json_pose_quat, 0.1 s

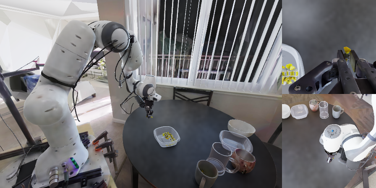R 556 112 112, -1 2 -100, 29 96 1, 15. Camera 71 -507 663, 51 76 -41, 83 -56 -1
{"arm": {"position": [0.556, 0.112, 0.112], "rotation": [0.008, -0.148, -0.989, -0.009], "gripper": 0.015}}

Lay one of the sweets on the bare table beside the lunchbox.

{"arm": {"position": [0.544, 0.146, 0.115], "rotation": [0.002, -0.085, -0.996, -0.001], "gripper": 0.000}}
